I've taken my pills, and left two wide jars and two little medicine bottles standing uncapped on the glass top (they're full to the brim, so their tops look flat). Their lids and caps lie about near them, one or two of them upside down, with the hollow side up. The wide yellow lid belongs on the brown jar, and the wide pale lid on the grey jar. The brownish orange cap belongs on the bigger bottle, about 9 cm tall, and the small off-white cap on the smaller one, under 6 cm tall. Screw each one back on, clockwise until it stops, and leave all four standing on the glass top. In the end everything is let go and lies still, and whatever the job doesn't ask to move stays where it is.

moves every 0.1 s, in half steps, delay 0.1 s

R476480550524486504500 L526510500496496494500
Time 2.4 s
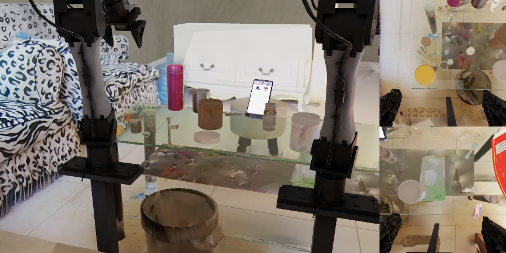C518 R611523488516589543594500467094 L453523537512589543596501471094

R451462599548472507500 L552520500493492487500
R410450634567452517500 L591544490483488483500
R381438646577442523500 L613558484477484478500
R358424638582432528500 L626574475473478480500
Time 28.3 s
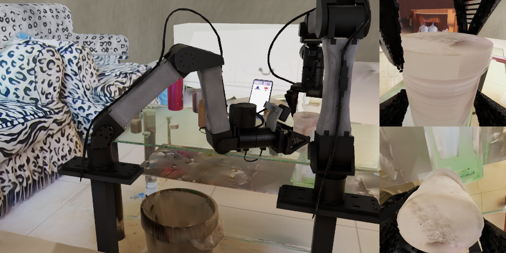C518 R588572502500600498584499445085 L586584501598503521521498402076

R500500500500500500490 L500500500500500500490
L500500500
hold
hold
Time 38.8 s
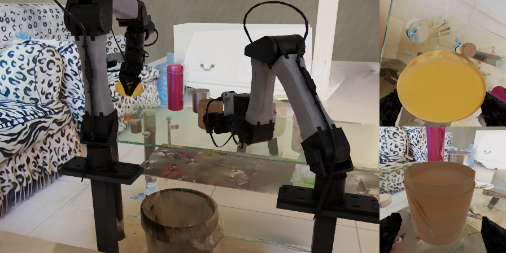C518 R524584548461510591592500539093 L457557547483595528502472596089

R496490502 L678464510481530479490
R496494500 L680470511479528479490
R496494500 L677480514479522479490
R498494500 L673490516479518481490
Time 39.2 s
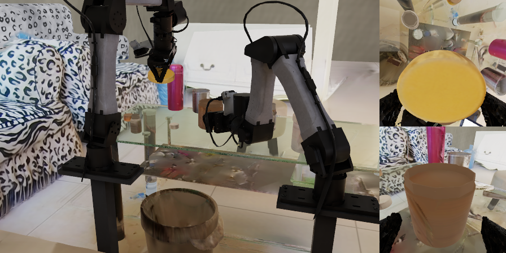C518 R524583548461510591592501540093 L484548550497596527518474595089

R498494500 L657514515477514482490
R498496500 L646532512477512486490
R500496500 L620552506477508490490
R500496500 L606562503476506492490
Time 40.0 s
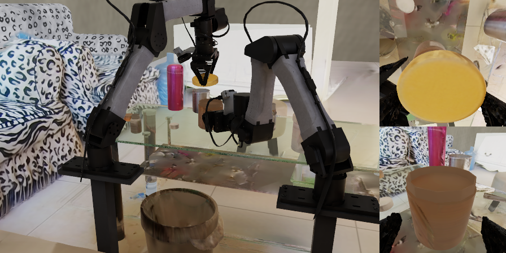C518 R523582548460508591592501540093 L518556557507599514527485595089

L525578486477500506490
L523554486484500503490
L523530488490500499490
L523520488492500497490
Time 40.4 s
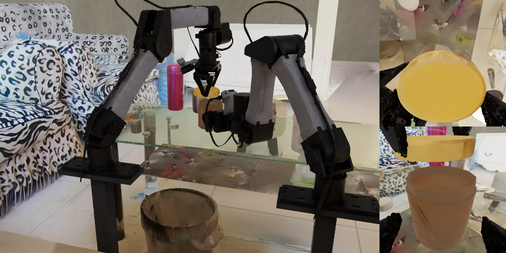C518 R523582548460508591592501540093 L519565557502600507527493596089

L523520488492500497490
L523520488492500497490
L521520489492500497490
L513518493494500500490
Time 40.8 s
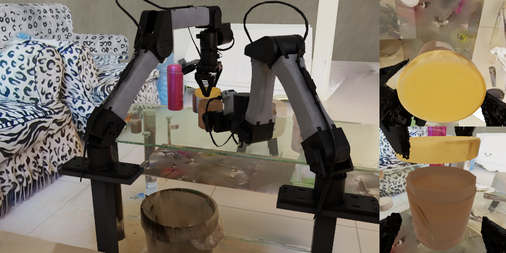C518 R523582548460508591592500540093 L520565556503600506527493596089

L504512496
hold
hold
hold
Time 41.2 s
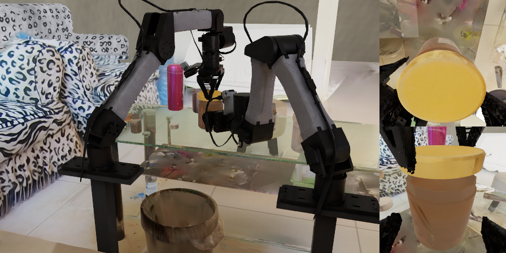C518 R523582548460508591592500540093 L522567555503600504527496596089

R493508508 L502502500498500498490
R487514515500498502500 L504504498
R482512525 L504506498
R480508527504498502500 L502504498
R482500523 L502504500
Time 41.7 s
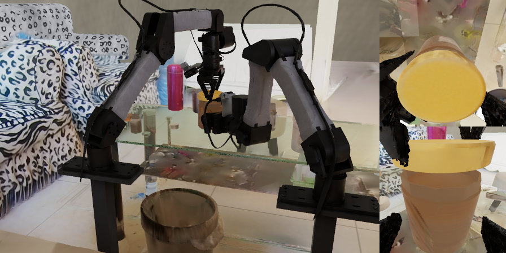C518 R522584551460508591592500540093 L522567555504600503527496596089

R485502517 L500506500
R489502507 L500504500
R492502503 L500504500
R494506500 L500504500
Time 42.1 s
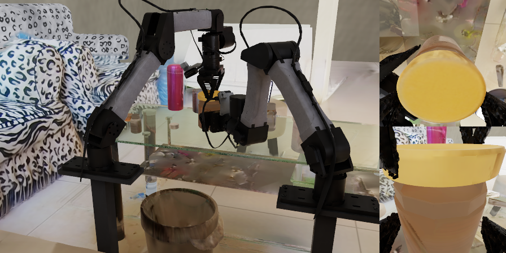C518 R521584554460505591592500540093 L522567555504600503527496596089

R494508500 L500504500
R494506500498498500460 L502504500
R494506500498498500460
R494506500498500500460 L504498504
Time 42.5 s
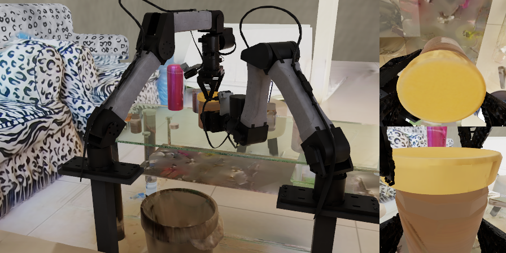C518 R521584554460505591591500540083 L522568554503600502527497596089

R496506498498500500460 L504498504
R496506498498500500460 L502498502
R496508498
R496510496
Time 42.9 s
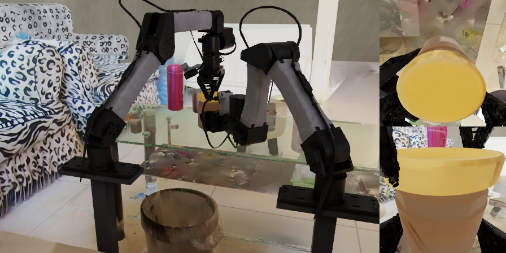C518 R521584554459505591591500541083 L522568555504600502527497596089

R498510496
R500510496
R502510498
R502510498
R502510498
R502510498
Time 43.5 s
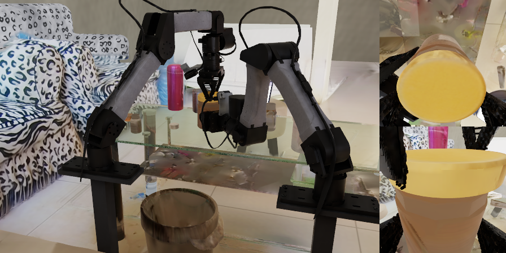C518 R520584554459504591591500541083 L522568555504600502527497596089

R502510498
R502510498
R502510498
R502510498
R500510498
R500510498
R500510498
R500510498
R500510498
R500510498
R500510498
R500508498
R500508498
R500508498
R500508498
R500508498
R500508498
R500508498
R502508498
R502508498 L492502497496500502490
R502508498 L482508495494498504490
R502508498 L482514495494498504490
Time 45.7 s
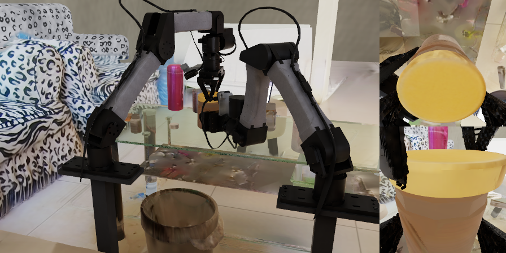C518 R520584554459504591591500541083 L522569554504600502527497596089

R502508498 L486518493492500505490
R502508498 L494516500494500504490
R502506498 L496520502494500504490
R502510496 L490532499492498505490
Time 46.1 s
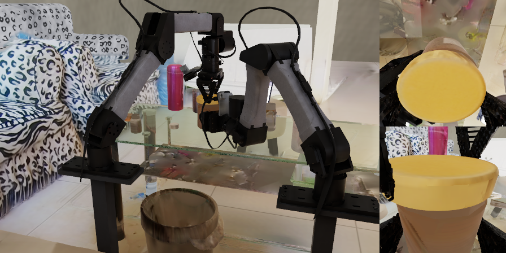C518 R520584554459504591591500541083 L521570553502600500527499596089

R504516496 L484544497487498509490
R504520494 L480552497485498511490
R505524492 L474560494483496513490
R505524492 L474560492481520513490
R504520494 L475556488481542513490
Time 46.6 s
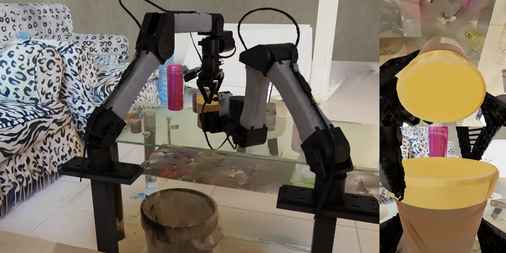C518 R520583553459502591591500541083 L521571554503600500527499596089

R506520498494500498490 L475548490483562513490
R506522498494500498490 L475546490483574511490
R506522498494500498490 L475546490483580511490
R506520498494500498490 L475546490483582511490
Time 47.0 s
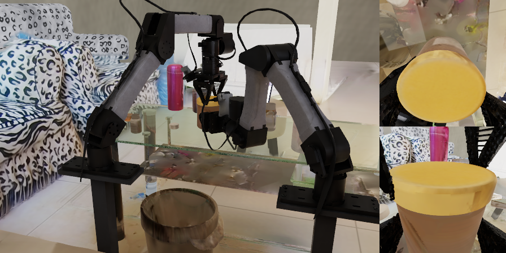C518 R520583553459502591591500541083 L521572553502600499552500585089

R506522498494500498490 L474544492483582511490
R506520498494500498490 L474544492483582511490
R506522498494500498490 L474544492483584511490
R508522499494502498490 L474544492483584511490
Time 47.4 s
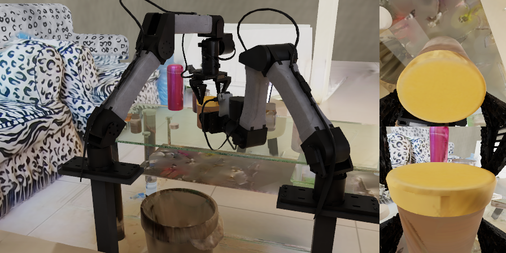C518 R520583553459502591591500541083 L521572553501600499581500559089

R508522499494502498490 L474544492483584513490
R506520498494500498490 L474544492483584513490
R506522498494500498490 L474544494483584513490
R506520498494500498490 L474540494483584511490
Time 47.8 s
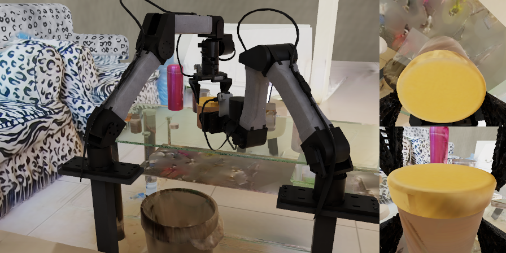C518 R520583553459501591591500541083 L520572553501600498597500526089

R500500500500500500490 L500500500500500500490
R500500500500500500490 L500500500500500500490
hold
L494502504
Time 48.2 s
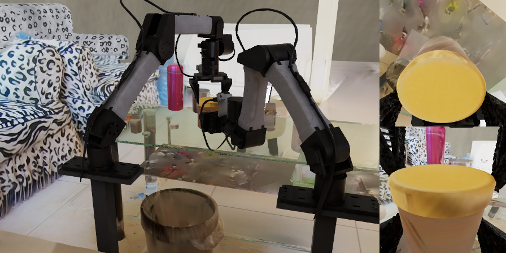C518 R520584553462502593593500538083 L520573553502600497598499521089

R502506498496498498490 L490516499495484508490
R502512496492498497490 L484530497491468511490
R504516496494498498490 L482536499489454515490
R504520494494498498490 L478544498489444517490
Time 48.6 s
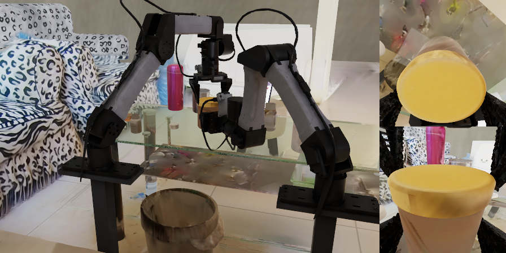C518 R520584553462502593593500538083 L520573553502600497596499527089

R504520494494498498490 L480542497489442517490
R504520494494498498490 L482544495489440515490
R504520494494498498490 L482544497489440515490
R504520496494498498490 L482544497489438515490
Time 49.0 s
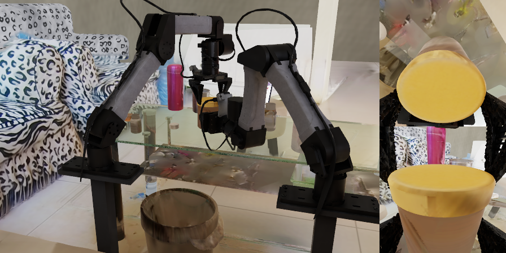C518 R520584553462501592592500538083 L521573553502600497586500550089

R504520496494500498490 L482544497489454515490
R504520496494500498490 L482544497489470515490
R506520496494500498490 L482544497489500513490
R506518496494500498490 L480544497489522513490
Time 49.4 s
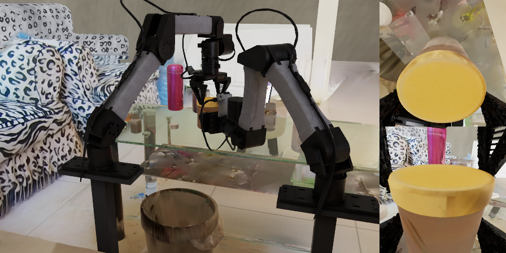C518 R520584552462501592592500538083 L521573553502600497575500566089

R506520496494500498490 L480542497489540513490
R506520496494500498490 L480542495487550513490
R506518498494500498490 L480542497487556513490
R506520498494500498490 L480542497489560513490
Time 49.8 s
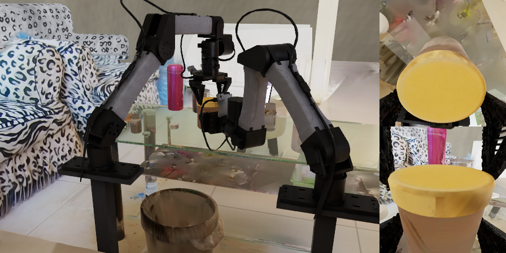C518 R520584552462501592592500538083 L521573553502600496585500553089

R506518498494500498490 L480540497489562511490
R506518498494500498490 L480536497489562511490
R506518498494500498490 L480536497489562511490
R506518498494500498490 L480538497489562511490
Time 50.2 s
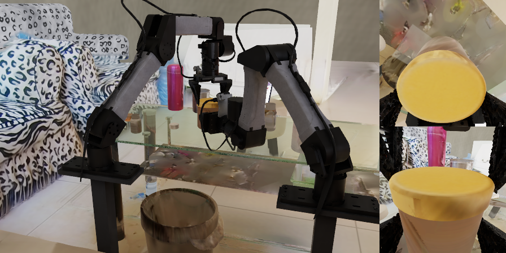C518 R520584552462501592592500538083 L520573552501600496596500528089

R506518498494500498490 L480536497489562511490
R506518498494500498490 L480536497489564511490
R506518498494500498490 L482534499489566509490
R506518498494500498490 L482530499491566509490
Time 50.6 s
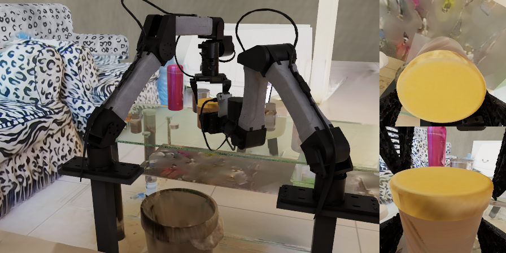C518 R520584552462501592592500538083 L520573552500600496600500501089

R506518498494500498490 L486524503493566508490
R506518498494500498490 L488518505495568508490
R506518498494500498490 L488518505495568508490
R506518498494500498490 L488518505494568506490
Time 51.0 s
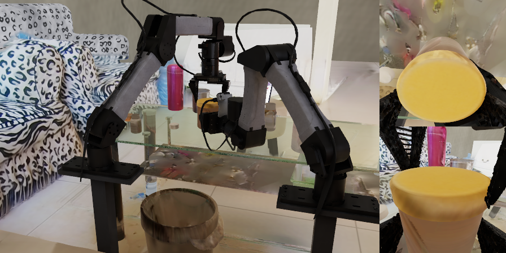C518 R520584552462501592592500538083 L519573553499600496596500474089

R506518498494500498490 L488522503493568508490
R506518498494500498490 L486524503491568507490
R506518498494500498490 L484530501489568509490
R506518498494500498490 L482536499487568509490
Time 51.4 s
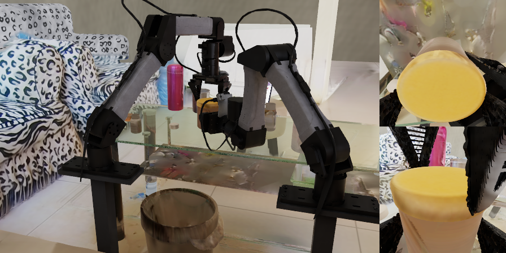C518 R520584552462501592592500538083 L519573553498600497585500448089

R506518498494500498490 L482536499487570509490
R506520498494500498490 L484536499487570509490
R506520498494500498490 L484536499489570509490
R506518498494500498490 L484536499487570509490
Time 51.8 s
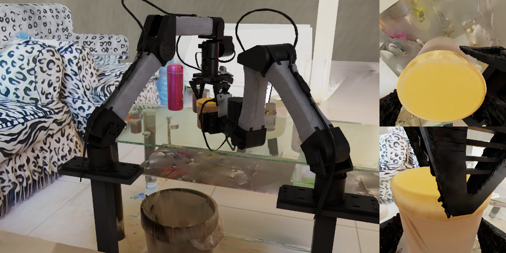C518 R520584552461501592592500539083 L518573553497600497568500427089

R506518498494500498490 L486534499489572507490
R506518498492500497490 L488530501489576507490
R506520498492500497490 L490524503492578505490
R500500500500500500490 L500500500500500500490
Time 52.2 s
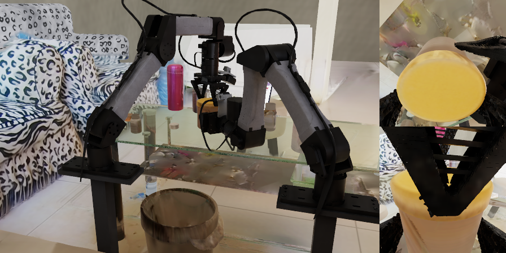C518 R520583552464501593593500536083 L518573553497600497554499416089

R500500500500500500490 L500500500500500500490
hold
R504500502 L496502502
R504506500496500500490 L494504502498512502490
R506510498492500499490 L494506500498526502490
R506514498492500499490 L494506500498538502490
R506518496492500499490 L494508500498552502490
R500500500500500500490 L500500500500500500490
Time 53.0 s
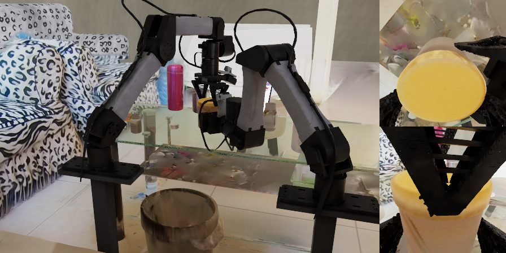C518 R520583552466501594594500534083 L519573553498600498552499415089

hold
hold
hold
R502500498 L498500502500500500514
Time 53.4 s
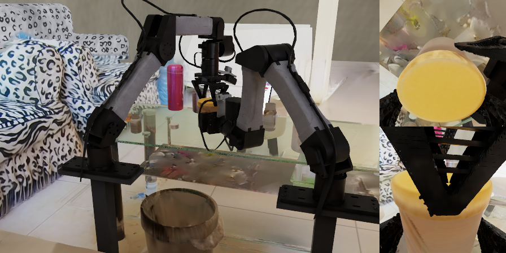C518 R520583552467501594594500533083 L519573553498600498551499414089

L498500502500500500505
R502500494500498500514 L500466502506498494505
R502498494498498500512 L502430504515496487500
R502498494498500500511 L488408501519474483500
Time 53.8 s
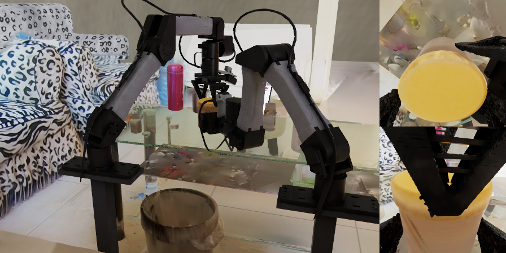C518 R521586551466504594594500534088 L519573553499600498551499414093

R500470504508500503500 L474396498521452481500
R500448496512500503500 L446418496519420483493
R505428490514500505500 L426448501515394487493
R508424478512498503500 L405486509511376491493
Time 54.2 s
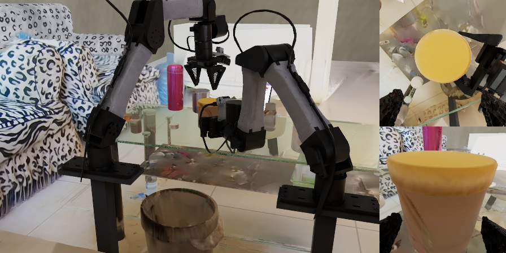C518 R521588550466507594594501534093 L513558549505600506569501428089

R508420474514498503500 L404506519513366491500
R508400476520498507500 L412522528515362489500
R506378478525500510500 L421528535519362487500
R495310508545504521500 L438538548521362483494
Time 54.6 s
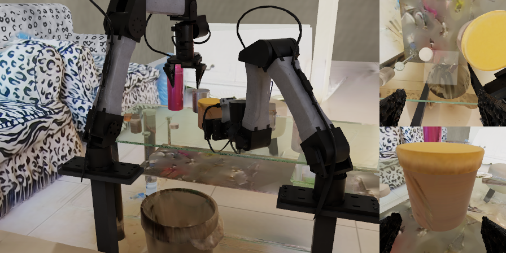C518 R524589544466514593594500534093 L497559547500600509598501482084

R488242535564508531500 L452548555521362479494
R488208583566518535492 L476560560516362471494
R498204614560528534492 L492568564512366465500
R520260620535536520492 L508572553507380464492
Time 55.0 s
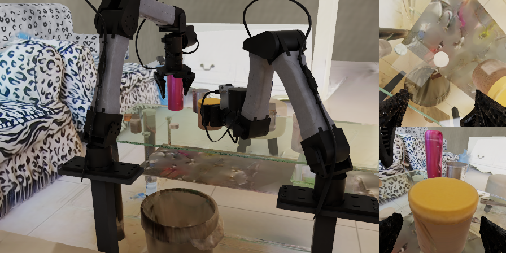C518 R521573549467503594594502533088 L489568550499599512589495546077

R540324609511542509500 L519580537497396464494
R554390582494540500494 L517584519488430477500
R564420565488540493500 L506590504480458493500
R563430541492534493494 L500576504484478499500
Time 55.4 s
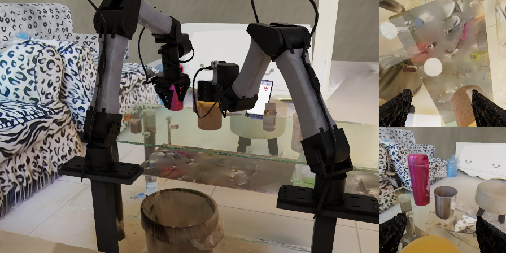C518 R520561563477504597597502522081 L490575553505599514560486579070

R556422528500528498500 L498556502488488501500
R545406519512522501500 L500536506494492500500
R541404517518518505500 L499530508494496500500
R537400517522516506500 L499530508494496500500
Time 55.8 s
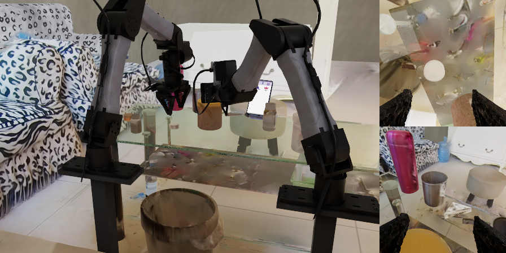C518 R524566566487520597599497514076 L490580553505599510553489584070

R535400516522516506500 L497530508494496500500
R535400516522516506500 L498526506
R535400516522516506500 L500514506
R529400516524512508500 L502504502
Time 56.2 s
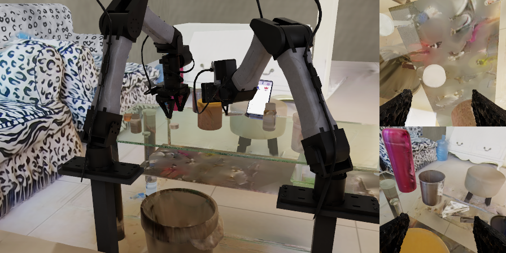C518 R526566567490522597599496511076 L490584554505600507552491585070

R513402513526506508500
R497414508524500508500
R490440503518498507500
R490468501512498505500
